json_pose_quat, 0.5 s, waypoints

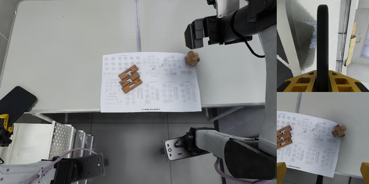R 270 -256 301, 46 3 -89, 2 -100 -2, 94. L 220 431 58, 92 -26 -29, 28 -7 96, 10. Camera 5 1 696, 33 -9 -94, -19 -98 2
{"right": {"position": [0.270, -0.256, 0.301], "rotation": [0.014, -0.971, -0.009, -0.237], "gripper": 0.094}, "left": {"position": [0.220, 0.431, 0.058], "rotation": [0.475, 0.640, 0.487, 0.357], "gripper": 0.010}}

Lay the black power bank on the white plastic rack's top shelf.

{"right": {"position": [0.270, -0.255, 0.301], "rotation": [0.014, -0.971, -0.010, -0.237]}, "left": {"position": [0.072, 0.462, 0.050], "rotation": [0.452, 0.658, 0.496, 0.340], "gripper": 0.000}}
